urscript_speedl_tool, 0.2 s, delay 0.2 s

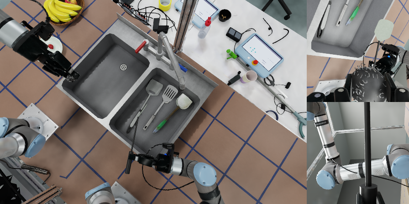R -97 684 -118, -96 -18 23, -19 98 0, 17. L -299 530 190, 61 66 -44, 73 -68 1, 40. Camera 976, -1 98 18, 100 1 0

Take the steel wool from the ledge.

speedl(in_tool([0.000, 0.000, 0.000, 0.00, 0.00, 0.00]), a=5) # right
rq_move(255) # right
speedl(in_tool([0.026, -0.061, -0.208, 0.39, 0.23, -0.27]), a=5) # left
rq_move(255) # left
